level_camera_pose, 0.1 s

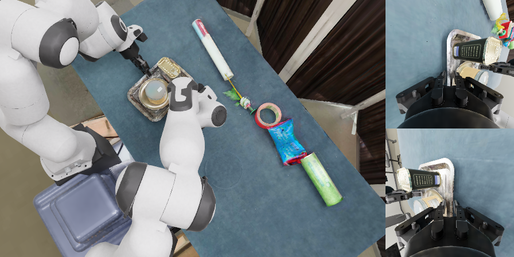R -61 1199 383, -45 79 41, 58 61 -54, 23. L -196 1203 512, 44 80 -41, 58 -60 -54, 23. Camera 1230, 0 98 22, 100 0 0
R485800346455579541558561446023 L451801378544580459558440446023

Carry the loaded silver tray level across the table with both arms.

R485800346456580541558560445023
